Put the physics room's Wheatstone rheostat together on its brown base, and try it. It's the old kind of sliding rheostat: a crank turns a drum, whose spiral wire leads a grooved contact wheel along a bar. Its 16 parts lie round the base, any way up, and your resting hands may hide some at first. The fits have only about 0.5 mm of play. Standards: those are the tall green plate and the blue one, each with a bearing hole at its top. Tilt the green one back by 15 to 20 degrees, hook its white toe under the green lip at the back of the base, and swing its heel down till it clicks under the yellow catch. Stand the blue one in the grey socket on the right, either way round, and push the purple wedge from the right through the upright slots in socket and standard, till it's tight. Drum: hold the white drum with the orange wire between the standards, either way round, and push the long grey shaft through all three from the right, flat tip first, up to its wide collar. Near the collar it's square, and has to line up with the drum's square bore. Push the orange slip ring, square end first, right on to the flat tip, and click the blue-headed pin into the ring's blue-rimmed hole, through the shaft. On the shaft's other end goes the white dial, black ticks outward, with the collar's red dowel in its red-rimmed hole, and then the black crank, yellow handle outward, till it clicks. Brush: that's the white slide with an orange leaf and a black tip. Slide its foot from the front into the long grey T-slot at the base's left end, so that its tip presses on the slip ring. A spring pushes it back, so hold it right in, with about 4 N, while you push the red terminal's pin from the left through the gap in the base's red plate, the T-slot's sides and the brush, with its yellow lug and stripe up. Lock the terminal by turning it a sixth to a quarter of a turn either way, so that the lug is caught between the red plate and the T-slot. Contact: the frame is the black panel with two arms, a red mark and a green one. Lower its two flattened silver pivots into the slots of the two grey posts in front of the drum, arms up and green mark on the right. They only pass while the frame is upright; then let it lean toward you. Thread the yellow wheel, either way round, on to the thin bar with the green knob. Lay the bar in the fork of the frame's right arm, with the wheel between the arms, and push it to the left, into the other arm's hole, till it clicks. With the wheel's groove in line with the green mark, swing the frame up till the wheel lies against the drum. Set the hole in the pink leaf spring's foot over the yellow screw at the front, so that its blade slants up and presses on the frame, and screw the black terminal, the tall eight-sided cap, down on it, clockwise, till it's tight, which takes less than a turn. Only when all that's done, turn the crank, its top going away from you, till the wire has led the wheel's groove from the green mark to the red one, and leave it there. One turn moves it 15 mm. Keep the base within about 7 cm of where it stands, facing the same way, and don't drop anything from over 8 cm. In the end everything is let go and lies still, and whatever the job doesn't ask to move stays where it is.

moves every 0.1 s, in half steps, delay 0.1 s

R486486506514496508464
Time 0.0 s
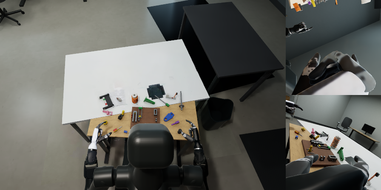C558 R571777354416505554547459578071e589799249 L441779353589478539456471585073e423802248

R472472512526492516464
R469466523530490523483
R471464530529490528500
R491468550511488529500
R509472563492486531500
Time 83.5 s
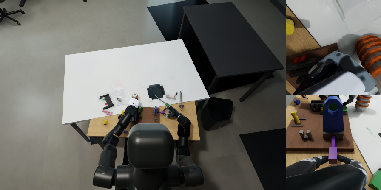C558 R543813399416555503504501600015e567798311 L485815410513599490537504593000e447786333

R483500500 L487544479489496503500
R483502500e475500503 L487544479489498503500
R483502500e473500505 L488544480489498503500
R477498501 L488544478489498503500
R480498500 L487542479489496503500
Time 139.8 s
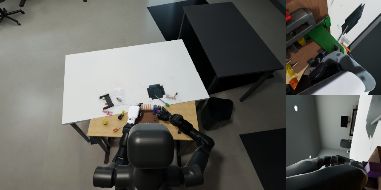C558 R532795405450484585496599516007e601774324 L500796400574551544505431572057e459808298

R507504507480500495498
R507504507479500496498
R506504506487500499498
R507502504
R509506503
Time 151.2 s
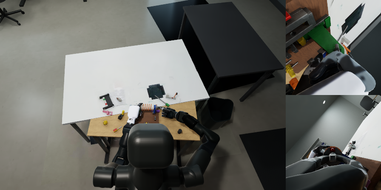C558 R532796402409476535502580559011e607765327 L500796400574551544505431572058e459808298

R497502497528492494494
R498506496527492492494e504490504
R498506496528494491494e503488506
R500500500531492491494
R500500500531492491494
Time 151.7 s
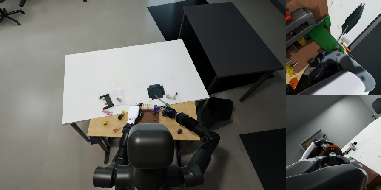C558 R532796402406475523503562578011e608764327 L500796400574551544505431572058e459808298

R500502500528494491494
R497506497528496491494
R497506497528496491494
R497506497528496491494
R497506497528496491494
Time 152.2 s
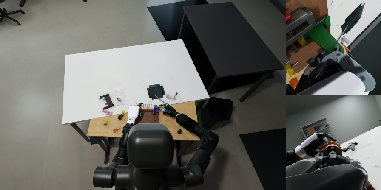C558 R532796402403480512503539592011e607766327 L500796400574551544505431572058e459808298

R497506497528496491494
R498506496528498491494
R497506497528498491494e488532483
R497506497528498491494e485538481
R500506500514502497494
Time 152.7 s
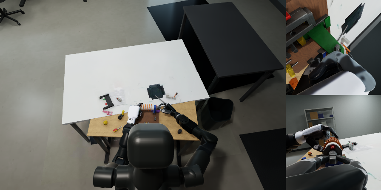C558 R532796402401488504502512599011e606769325 L500796400574551544505431572058e459808298

R497506497
R497504497
R499504499
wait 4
R497500500 L486490489
R494500500 L471480478
R496500502 L501472470499508504500
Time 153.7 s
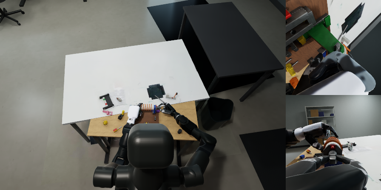C558 R532796402401489504503507600011e605772324 L499794399574551543505431572058e459808297

Re493518490 L535474469496518510500
Re493522487 L564476473497524511493
L574478480500522511493
R500504497 L576478484499522510500
L579480478499522510500
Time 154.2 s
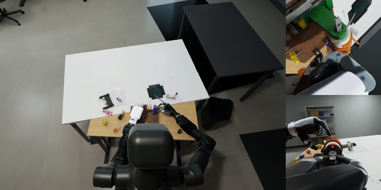C558 R531796402401489504503507600011e604774322 L508792393575559531520435574058e458807299

L579480475500522511500
Re494516489 L577482474500522514500
Re491518489 L574484468500524517500e508486535
L571486466500524517500e505484535
L563488469502520516500
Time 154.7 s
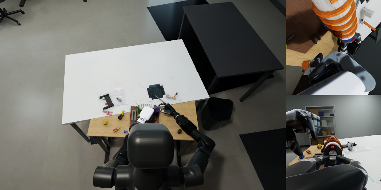C558 R531796402401489504503508600011e603776321 L526790385572568515542441569058e461805305

L560492466500520517500
L561496459500522520500
L551492463503520517500
L547496462505520518500e505484530
Re494512492 L548504455503520525500e505480535
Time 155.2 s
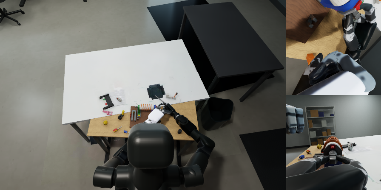C558 R531796402401489504503507600011e603777321 L540791376561579502563451560058e464801311

Re494512492 L535502467503516520500
L528500468505514518500
L530508457503518525500
L531518447505522532500
L528514450508522532500
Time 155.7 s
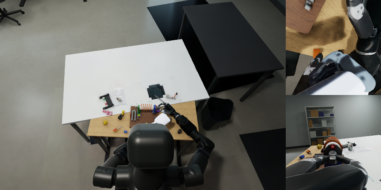C558 R531796402401489504503507600011e602778320 L547795366544590495578465551058e466798316

L516516454509518534500e506476534
L509516459511516532500e504476534
L505506477509510520500
L498506487508508518500
L495512485506508520500
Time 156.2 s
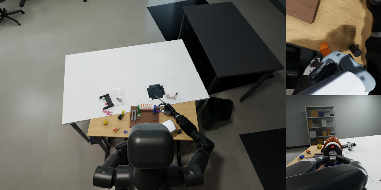C558 R531796402401489504503507600011e602778320 L550800356520598495591483538058e468795321

Re494510494 L495514482508508518500
Re494510494 L495508487506506514500e495484523
L497508492504504510500e492484523
L496506496506504508500
L493510499503502508500
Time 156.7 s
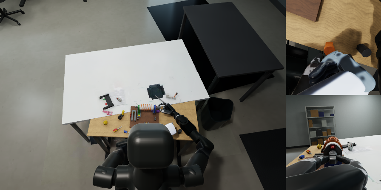C558 R531796402401489504503507600011e601779320 L549803352508600498594493533058e468792324

L493512496503502508500
L496512496503502508500
L496508499e493488516
Le493488516
L499498504
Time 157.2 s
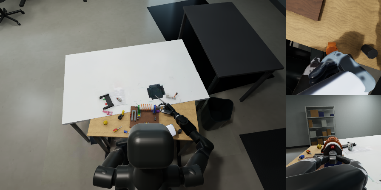C558 R531796402401489504503507600011e601779319 L548806351503600500595498531058e467791325

hold
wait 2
L497508500
L497514500
L497518500499500501500
L497516500
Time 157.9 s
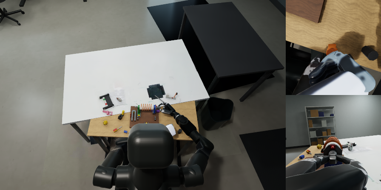C558 R531796402401489504503507600011e601779319 L548806352502600501595498531058e466790327

L499518499e490496507
L499518499e487496507
L496518499
L497508503
L499504501
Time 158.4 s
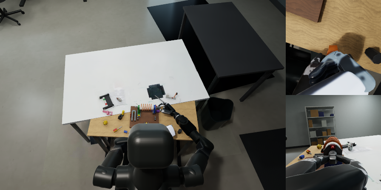C558 R531796402401489504503507600011e601779319 L548810352501600500595499531058e465790327

hold
hold
hold
L500500500500502500460
L500500500500502500460
L500500500500500500467
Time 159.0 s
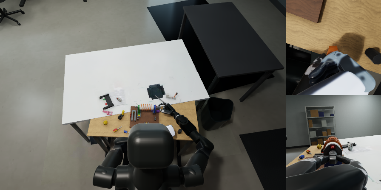C558 R531796402401489504503507600011e601779319 L548811352502600500595498531028e465790327

L500502500499500501477
L500500500499500501478
L500500500500500500478
L500482500
L500464500
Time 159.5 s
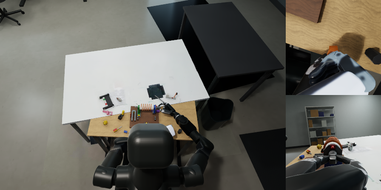C558 R531796402401489504503507600011e601779319 L547811352501600500595499531028e465790327

L503450500
L504444501
L506462500
L506478500e503486514
L504492498e502490510
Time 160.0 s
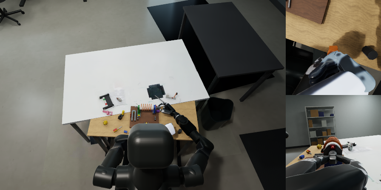C558 R531796402401489504503507600011e601779319 L547803352501600500595499532028e466787330

L503494500
L501496499
L501496499
hold
hold
hold
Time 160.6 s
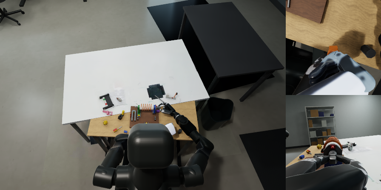C558 R531796402401489504503507600011e601779319 L547802352501600500595499531028e465786332

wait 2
L492474506491494489490
L482450513482488475490
L468438525479482469490
L458448529478480471490
L444470535480478475490
L433486541481476479490
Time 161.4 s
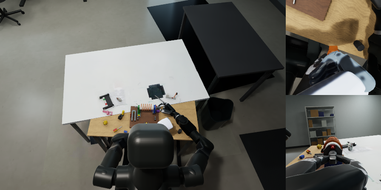C558 R531796402401489504503507600011e601779319 L543790355522597486590486542028e461786332

L446500534484480488490
L446500534486480486490e467522477
L440498537484478482490e465524473
L450502530486482486490
L446504531486480486490
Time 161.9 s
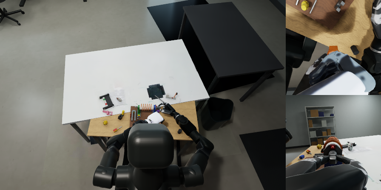C558 R531796402401489504503507600011e601779319 L530787364538590478579481559028e453790328

L440500534483476481490
L436498538480472475490
L434500537480472475490e484528462
L437502534480472475490e495528462
L441504533480472475490
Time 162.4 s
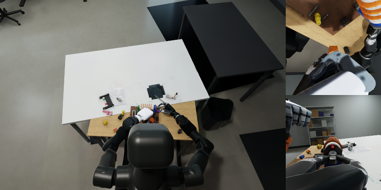C558 R531796402401489504503507600011e601779319 L516785373559577476561477576028e446794323

L446506528478472476490
L444502530480472475490
L443500531480472475490e512518473
L443502534481472474490e521518475
L443502534480472472490
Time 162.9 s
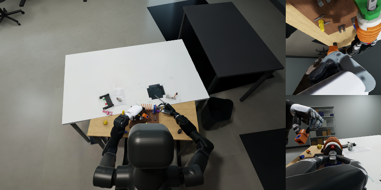C558 R531796402401489504503507600011e601779319 L502783380578559481538480590028e445798318

L446504531480476472490
L439508538481480471490
L436512541481482471490e507504496
L451512531485488481490e513502498
L454512528487492479490
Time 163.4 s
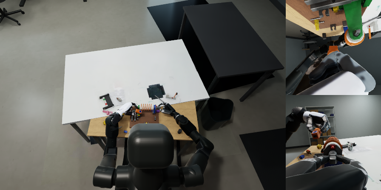C558 R531796402401489504503507600011e601779319 L488784389593536488517488598028e447799316

L454512531484494474490
L453514532485492481490
L449510537487490482490
L449506537487492479490
L450508535487492482490
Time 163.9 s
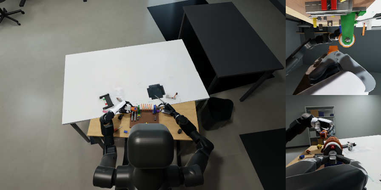C558 R531796402401489504503507600011e601779319 L478786396599513489511500599028e445798317

L464518529488490486490
L479522525490490488490
L488526519491492489490
L492522517494494489490
L496514510497496494490
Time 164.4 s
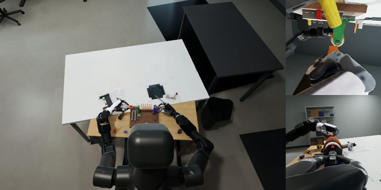C558 R531796402401489504503507600011e601779319 L472791401600503495505508600028e444797319

L503512506498498496490
L509510503
L511514503499498499490
L511514503499496499490
L511516503
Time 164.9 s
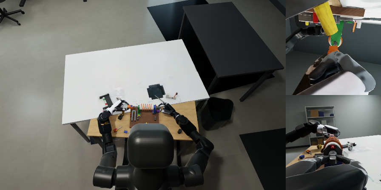C558 R531796402401489504503507600011e601779319 L473792403600500496503508600028e445797319

L507516501
L503514500
L500510500
L497508500
L497508500
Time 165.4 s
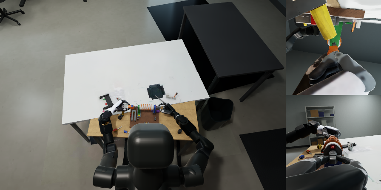C558 R531796402401489504503507600011e601779319 L475793403600499497503509600028e447797319

L500508500
L500506500
hold
hold
hold
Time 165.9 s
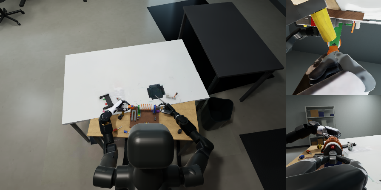C558 R531796402401489504503507600011e601779319 L475794403600500498502509600028e447798318

hold
hold
L506498500
L511498500499498499490
L511498500
L507498501
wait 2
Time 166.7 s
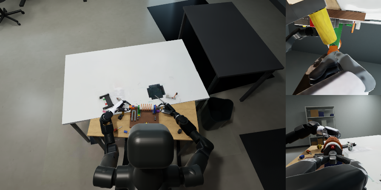C558 R531796402401489504503507600011e601779319 L476794403600499498502509600028e448798318

hold
L500496500
L503496500
L506498500
L510500498
L510500498
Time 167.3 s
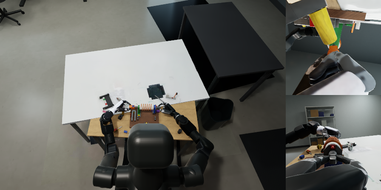C558 R531796402401489504503507600011e601779319 L477794403600499499502509600028e449798318

L510498498
L511498500
L514500500e524500504
L517500500e527498504
L521498498
